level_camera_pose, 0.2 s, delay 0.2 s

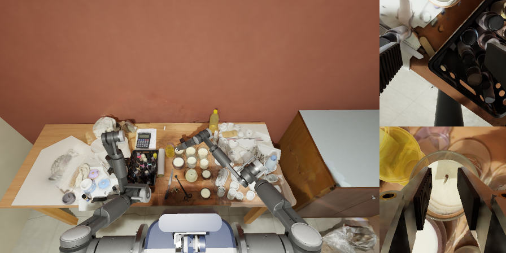R -75 1184 733, -35 86 36, 84 12 52, 25. L -418 1105 511, 0 100 -7, 75 5 66, 74. Camera 1277, 0 79 62, 100 0 0
R481796433465586536584512552025 L396776378500600493575505566074

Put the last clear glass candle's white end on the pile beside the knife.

R481796434465586536584512552000 L395776378500600493575505566074
